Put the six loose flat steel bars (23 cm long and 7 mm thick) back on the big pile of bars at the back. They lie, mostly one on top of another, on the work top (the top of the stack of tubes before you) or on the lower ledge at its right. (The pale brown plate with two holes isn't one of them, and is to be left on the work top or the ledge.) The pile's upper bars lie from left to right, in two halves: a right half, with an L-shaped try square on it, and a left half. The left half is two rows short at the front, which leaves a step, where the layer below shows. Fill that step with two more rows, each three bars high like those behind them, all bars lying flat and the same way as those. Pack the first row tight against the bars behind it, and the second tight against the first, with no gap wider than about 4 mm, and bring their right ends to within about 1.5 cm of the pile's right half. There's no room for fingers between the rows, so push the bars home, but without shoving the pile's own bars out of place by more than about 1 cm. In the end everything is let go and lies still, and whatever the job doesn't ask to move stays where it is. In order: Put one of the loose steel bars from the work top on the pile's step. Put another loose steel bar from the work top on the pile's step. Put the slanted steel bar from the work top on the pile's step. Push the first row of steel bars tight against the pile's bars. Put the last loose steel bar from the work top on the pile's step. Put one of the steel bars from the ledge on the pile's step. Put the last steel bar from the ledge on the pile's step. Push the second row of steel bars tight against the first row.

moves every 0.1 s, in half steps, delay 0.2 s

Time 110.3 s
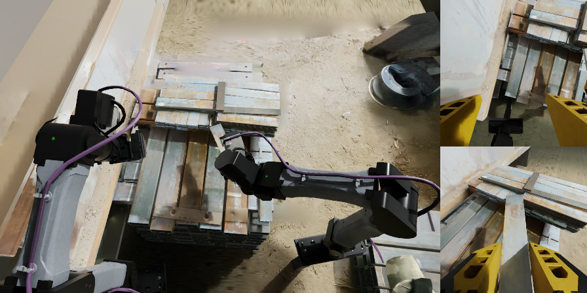C560 R508687351471557577591492540038 L435654335489591541598503519092

R343494536505380494490
R322474548508376504490
R312454552512378514490
R326448547513390518490
R350454536510402518490
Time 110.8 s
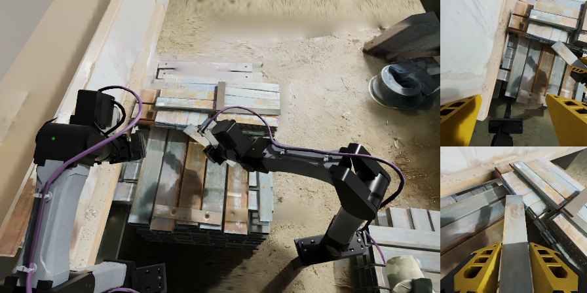C560 R489694369446565554558482580038 L435654335489591541598503519092

R383466513505418514490
R406478497499426513490
R430484480494438512490
R445482470490446514490
R458476461489456515490
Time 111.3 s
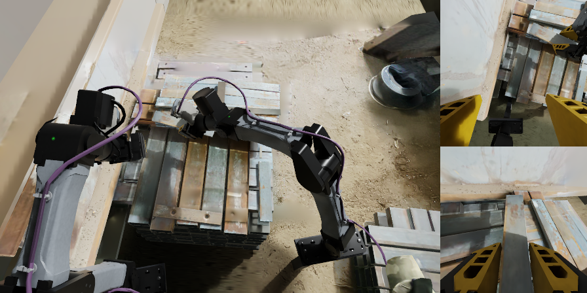C560 R470692385432562538527473592038 L435654335489591541598503519092

R464468459489462520490
R464462459490466521490
R464458462490468524490
R464458462490468524490
R464458462490470524490
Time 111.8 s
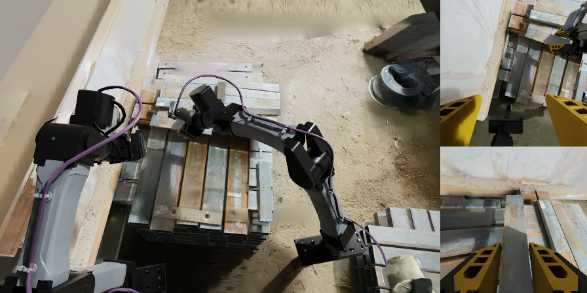C560 R470694385432564535523473594038 L435654335489591541598503519092

R465460463490470524490
R469468463489472520490
R473476465490474517490
R477484467490478514490
R482490481491480511490
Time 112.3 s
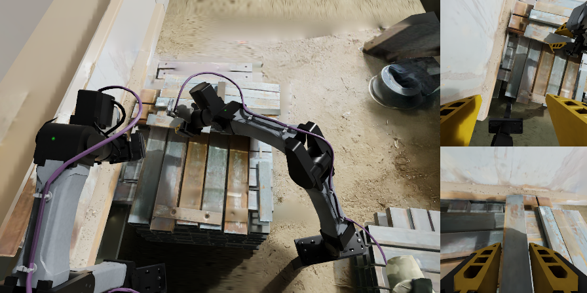C560 R468690384426561530518475595038 L435654335489591541598503519092

R484496494492484510490
R486502529493486507490
R491510555495488506490
R502530567493488505490
R518554561490490500490
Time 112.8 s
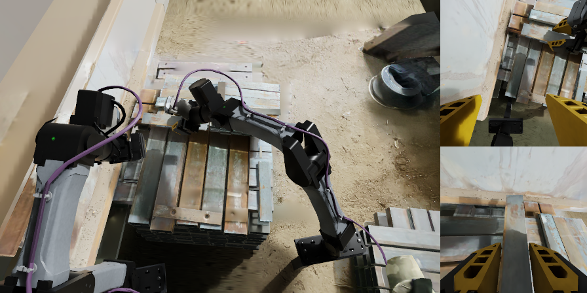C560 R464689388422557526515476596038 L435654335489591541598503519092

R527570528488490496490
R524576496485488496490
R513560469486484497490
R500546458488482501490
R490530454491482504490
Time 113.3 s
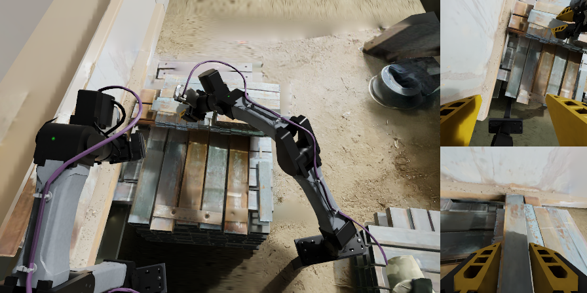C560 R471698403424558530519475595038 L435654335489591541598503519092

R486516459492484506490
R485510461492486506490
R487506463492486506490
R487508460491486504490
R489510459491486504490
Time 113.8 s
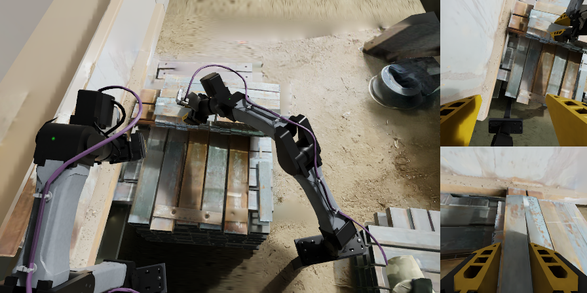C560 R471700402424558528517476596038 L435654335489591541598503519092

R489510464491486504490
R491504470492490503490
R491490480495492503490
R494486487
R499488496
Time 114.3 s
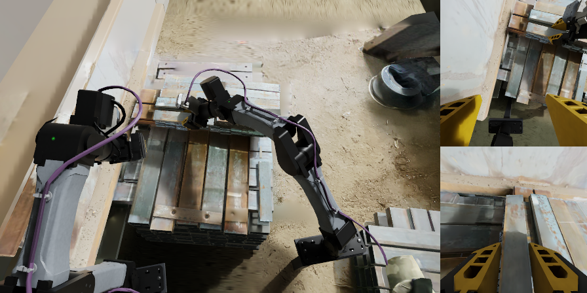C560 R470703398422558522512480597038 L435654335489591541598503519092

R504490502
R505490504
R505490504
R510498508502504499490
R515506511502506499490
R517510510502506499490
R518512509
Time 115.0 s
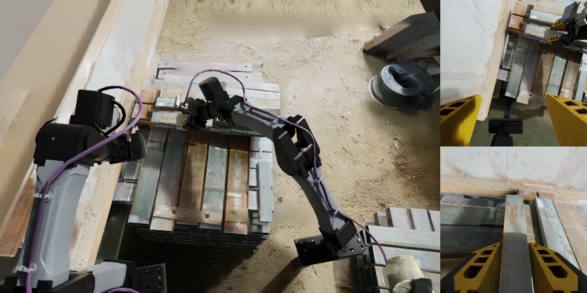C560 R469703397421558520511481598038 L435654335489591541598503519092

R514502510503506501490
R517500510503506501490
R517502510502506499490
R517502510501506497490
R516502509501506497514
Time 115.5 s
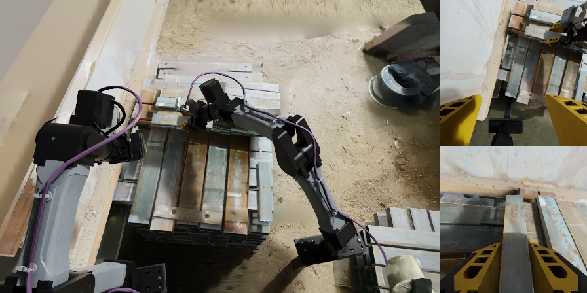C560 R469705397420557520511480597038 L435654335489591541598503519092

R516502509501506497506
R516502509501506497505
R524546500488506486500
R528624491473506472500
R526666485463506465500
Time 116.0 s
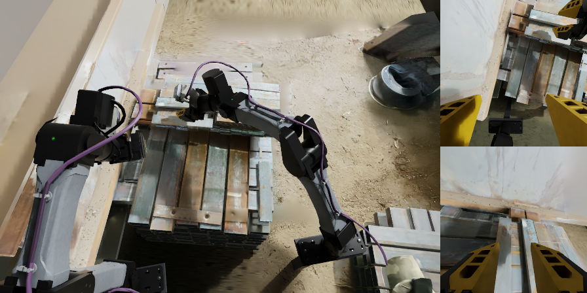C560 R468683400413540528515466593044 L435654335489591541598503519092

R524664481463506465500
R522644480464504466500
R520606479471504472500
R518538466478504479500
R514480454485502486500
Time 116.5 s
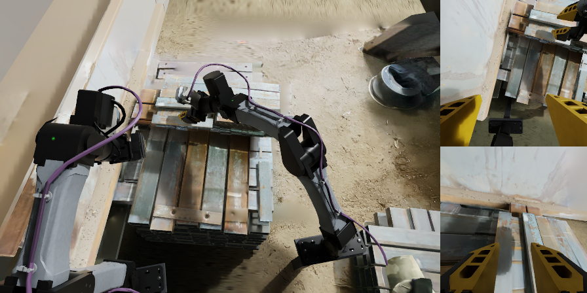C560 R470697399418551525513475596044 L435654335489591541598503519092

R526470407488506489500
R535458364490508492500
R561450346494530502500
R574440364502552510500
R606450400503580515494
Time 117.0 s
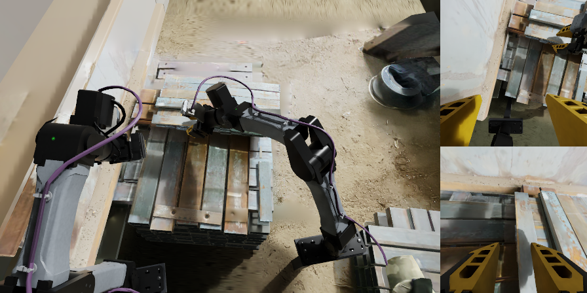C560 R480700377424561525518483597044 L435654335489591541598503519092

R624458436503598518494
R636464454500610522493
R645470456500616522500
R652474453499620520494
R660480450498622518500
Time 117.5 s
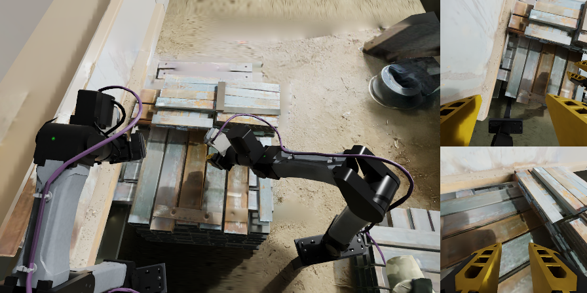C560 R502699356441559556560485579035 L435654335489591541598503519092

R672492447497624517495
R689510440492626510500
R683548441492614503500
R675578447493602497500
R637600466499574491500
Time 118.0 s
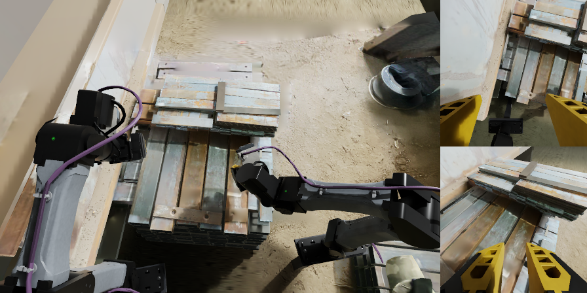C560 R523697341479557579597500526029 L435654335489591541598503519092

R600610482504548488500
R564594494506528488500
R536570499510516493500
R512534504512510499500
R508518504512506499500
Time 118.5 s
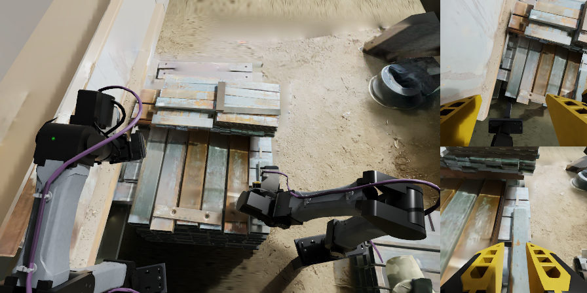C560 R539720336505562578600497496029 L435654335489591541598503519092

R511504502511504495500
R516498501509504492500
R519496499508504487500
R522496500507502485500
R523498498509502484500
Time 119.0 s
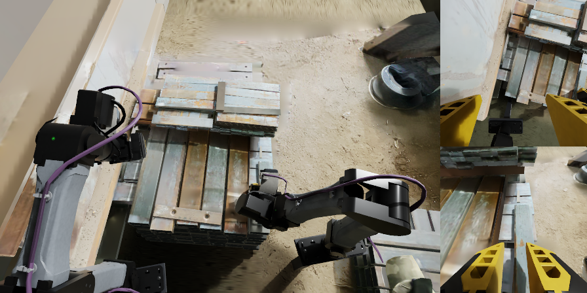C560 R537721337502561579600503495029 L435654335489591541598503519092

R523498498507502483500
R523500498506502484500
R520500498503502486500
R516500499500502490500
R512502496500500493500
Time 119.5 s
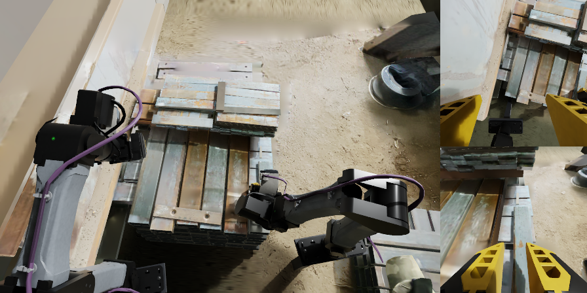C560 R539721337505558581600499494029 L435654335489591541598503519092

R506502498
hold
hold
hold
R501506497
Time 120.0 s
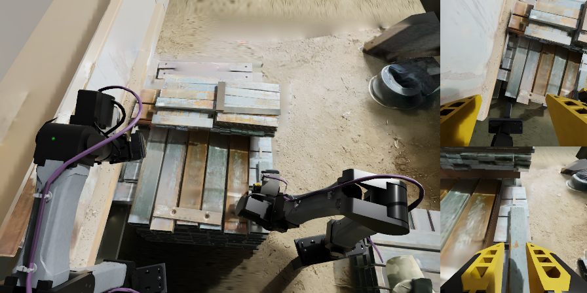C560 R540721336507558581600496494029 L435654335489591541598503519092

R501512494
R503516493
R502518492
R498514494
R495510496500502507500
R495510496501502509500
R494510495501502509500
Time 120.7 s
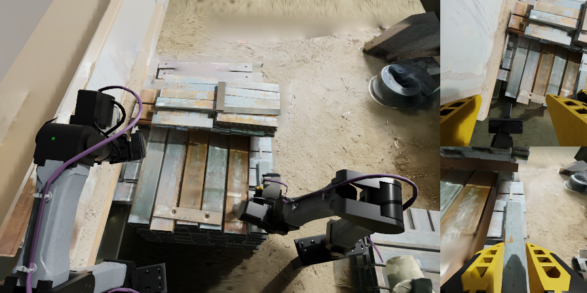C560 R542725335509558581600492495029 L435654335489591541598503519092

R494512495500500507500
R494510495501500509500
R494512495501502509500
R494510495501502509500
R494512495503502508500
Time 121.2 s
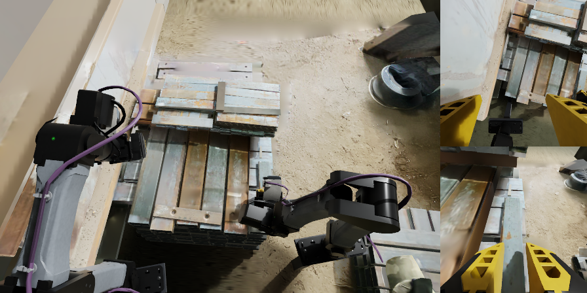C560 R543727333509559580600492495029 L435654335489591541598503519092

R495510496503502508500
R495510496503500508500
R495510496501502509500
R495512493501502509500
R495514493500500507500
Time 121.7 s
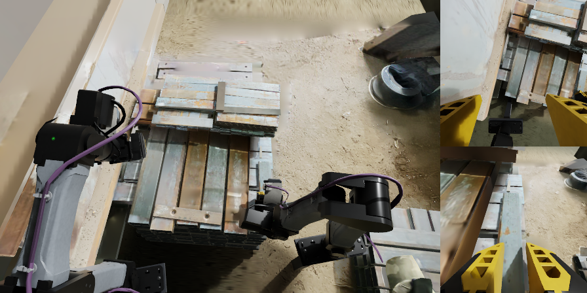C560 R544729332509558581600493494029 L435654335489591541598503519092

R500500500500500500500
R500500500500500500500
hold
hold
R495498503495500503515
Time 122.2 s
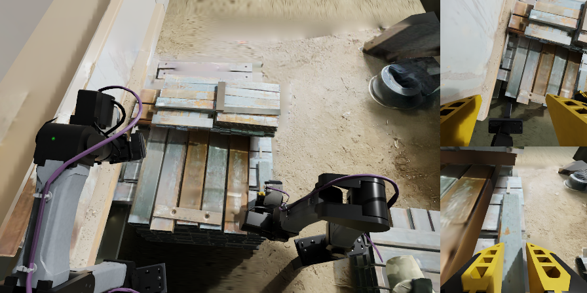C560 R544729332509556582600495493029 L435654335489591541598503519092

R491496508492498506515
R486498512492498506519
R481498515492498506511
R479506512493498507506
R477512506493496507500
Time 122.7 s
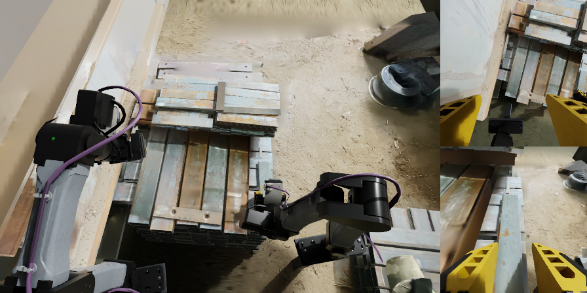C560 R544729333509557582600493493053 L435654335489591541598503519092

R478510503493496507500
R481510504495498506500
R484510501493498505500
R484510501493498505500
R484510501492498506500
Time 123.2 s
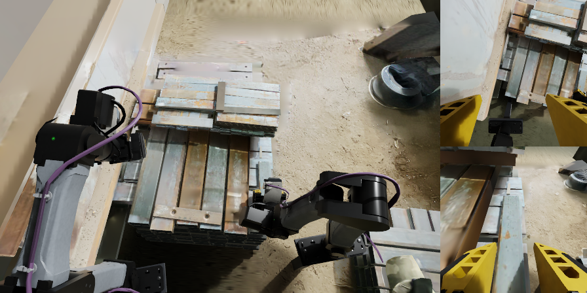C560 R543729334509556582600494493053 L435654335489591541598503519092

R484510501492498506500
R486510500493498505500
R486510500493498505500
R486510500493498505500
R486498500493498505500
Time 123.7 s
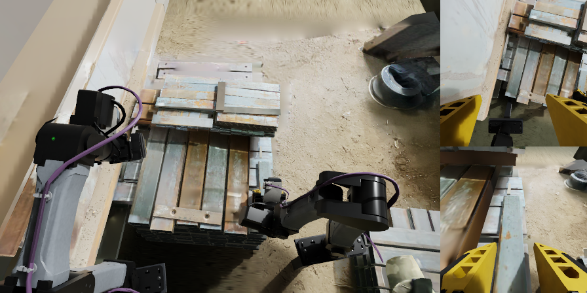C560 R543729334509557582600495493053 L435654335489591541598503519092

R486486500493498505500
R486486500493498505500
R486486500493498505500
R487488502495498503500
R488488504
R486494505
R486498505499500506500
R488506504499500506500
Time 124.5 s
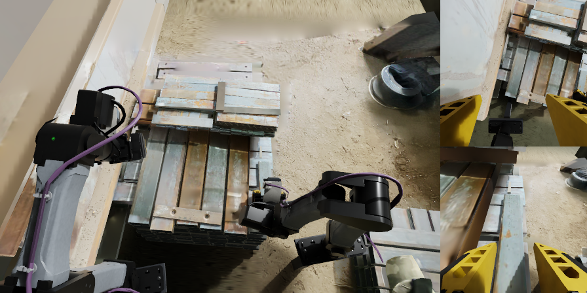C560 R543729333508559581600494494053 L435654335489591541598503519092

R488512504499500506500
R490512502
R491510501
R490504502
R492504503
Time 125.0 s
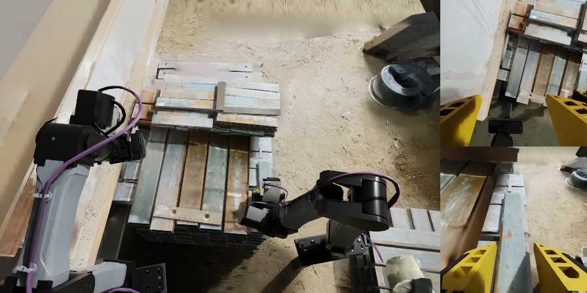C560 R543730334508559580600494494053 L435654335489591541598503519092

R492504503
R492504503
R494504502
R496502501
hold
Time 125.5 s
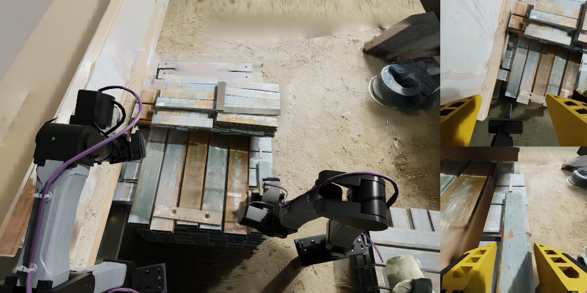C560 R542730334507559580600495494053 L435654335489591541598503519092

hold
hold
hold
R498500501500500500460
R498500501500500500460
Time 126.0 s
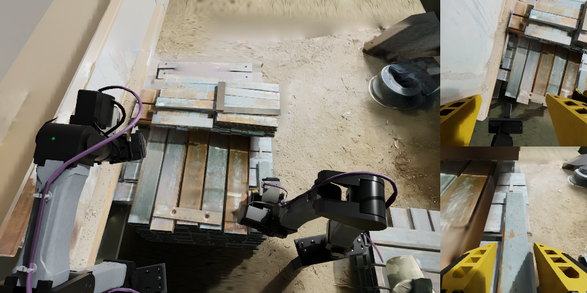C560 R542730334507559580600496494053 L435654335489591541598503519092

R498500501500500500461
R500500500500500500461
R500500500500500500461
R482454523
R462410543
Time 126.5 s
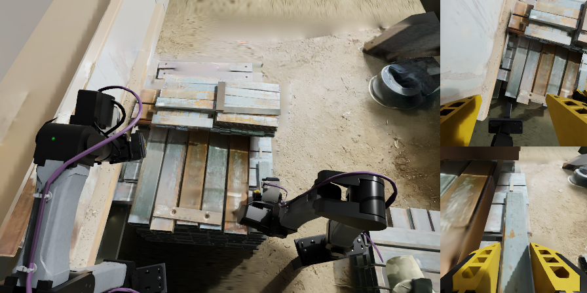C560 R541730334507559580600496494041 L435654335489591541598503519092

R439354545
R426308537509498503490
R420280529516498506490
R417268524518500509490
R464334511516500499490
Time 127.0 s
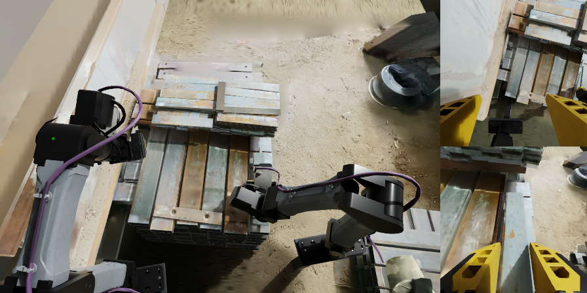C560 R530711340507565576600496495041 L435654335489591541598503519092

R506402501514502493490
R529452497512504489490
R529460500514504493490
R512454504518504502490
R505450507520504508490
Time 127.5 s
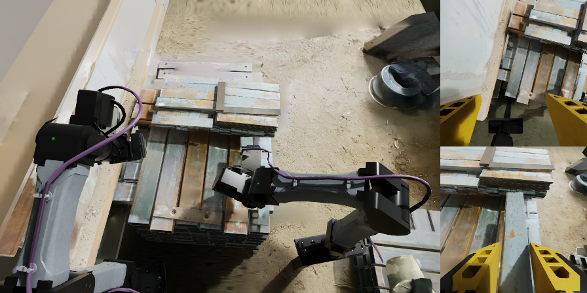C560 R524696341508566575600492496041 L435654335489591541598503519092

R503450508520504508490
R504454509520504508490
R505464514516506506490
R504478512514506503490
R501488509508504502490
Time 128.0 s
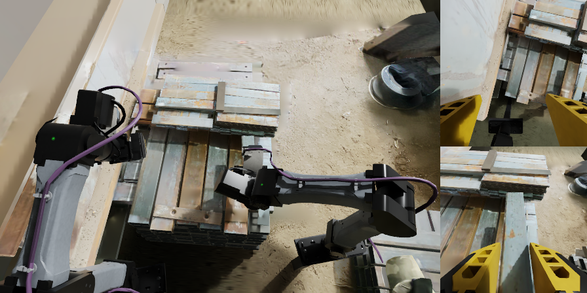C560 R525692341506562578600495496041 L435654335489591541598503519092

R499494506
R498496504
R497498502
R496500501
R496500501
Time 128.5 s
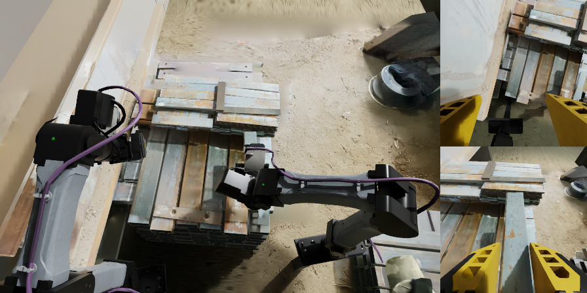C560 R525691341508560580600495495041 L435654335489591541598503519092

R486500505500494500490
R478498508500486500490
R455496516502466499490
R435496523502450496490
R407498530501424494490
R384500539500406493490
R359496542501388494490
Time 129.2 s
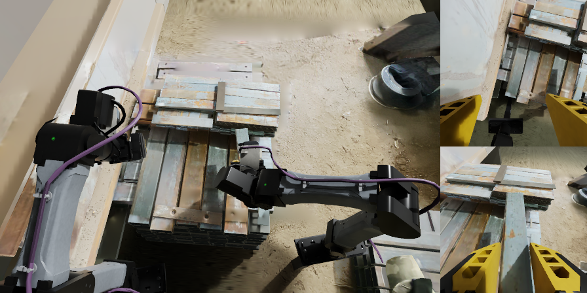C560 R519690346493558581598491516041 L435654335489591541598503519092

R338486539502376499490
R316482540504368502490
R299482539505360504490
R286466553507362514490
R285448561507364524490
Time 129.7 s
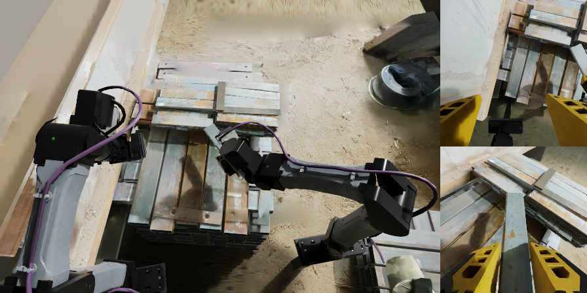C560 R504694358463567565576482562041 L435654335489591541598503519092

R304438560509380530490
R328440551509392530490
R365452526505406528490
R386466508500416524490
R413474490496430522490
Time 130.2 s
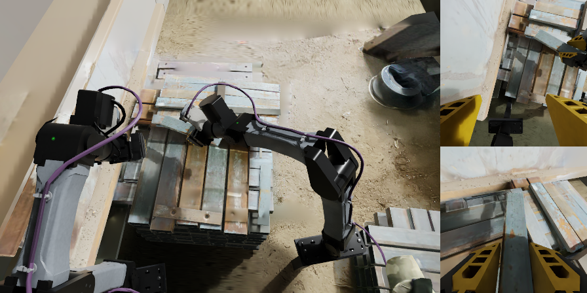C560 R477691380436566540537481591041 L435654335489591541598503519092

R430476480496440522490
R448472470494452523490
R455468470495458528490
R459462472496464529490
R457460476497466531490
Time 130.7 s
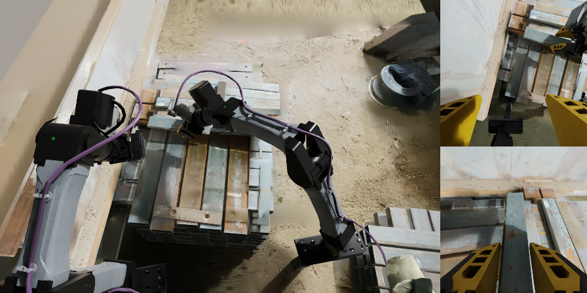C560 R471692383433569528521481596041 L435654335489591541598503519092

R458460478497466531490
R458460478496466532490
R458460478496468532490
R457460476496472529490
R460462484497474527490
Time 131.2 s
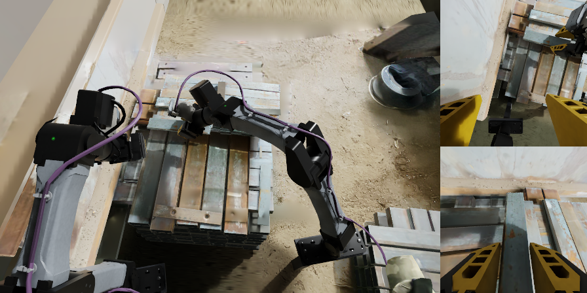C560 R470692383430567525517482597041 L435654335489591541598503519092

R463464492495476525490
R470476520495480521490
R479490546494482516490
R490516560492484513490
R506542554487484506490
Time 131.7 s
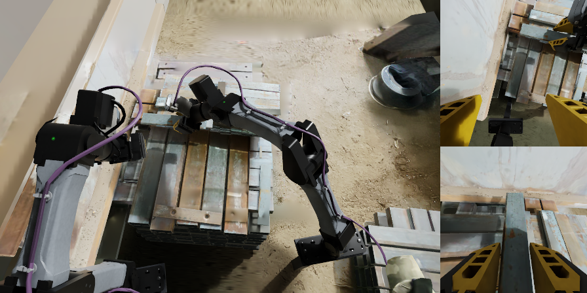C560 R465689392423559525514479597041 L435654335489591541598503519092

R518560522482484503490
R518564490482482503490
R507546464483480504490
R497530453484478509490
R486508451488478511490
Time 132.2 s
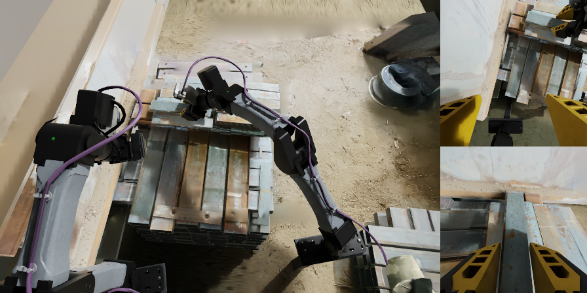C560 R471699405426562527517479596041 L435654335489591541598503519092

R488506450487480509490
R489504452486482507490
R490502451486482507490
R491502452485482506490
R491502452485482506490
